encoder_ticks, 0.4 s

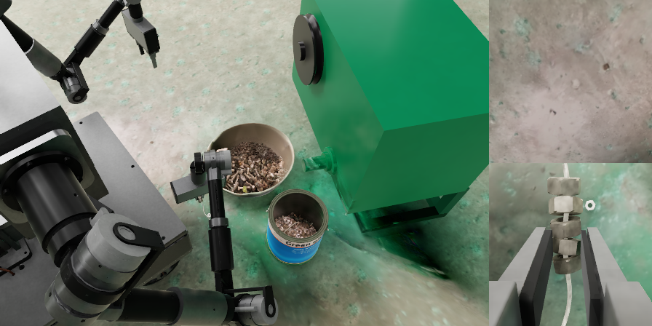R joints 129 -74 -143 -100 46 95 -16, 322 -96 203, 6 24 -97, 97 -25 0, 12. L joints -111 -87 102 -111 -9 130 -17, 471 422 332, 1 0 -100, 0 -100 0, 82. Camera 47 -680 1294, 35 45 -82, 79 -62 0
3515,1208,416,913,2573,3128,1865,12,784,1063,3211,782,1941,3531,1860,82

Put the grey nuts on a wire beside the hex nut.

3421,1182,412,1096,2493,2943,1746,7,784,1063,3211,782,1941,3531,1860,82
